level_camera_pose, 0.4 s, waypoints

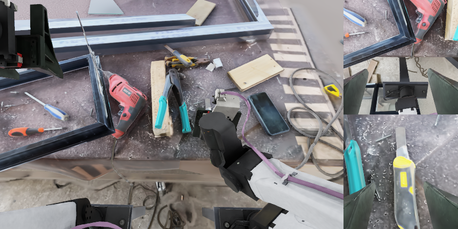R 120 511 235, 6 49 87, 99 4 -9, 70. L -270 254 228, 2 89 46, 100 -2 0, 87. Camera 570, -1 89 46, 100 1 0
R530628309506549587599504491070 L433563307502589546600498500087

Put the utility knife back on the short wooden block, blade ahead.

R532637308506558582600499493071
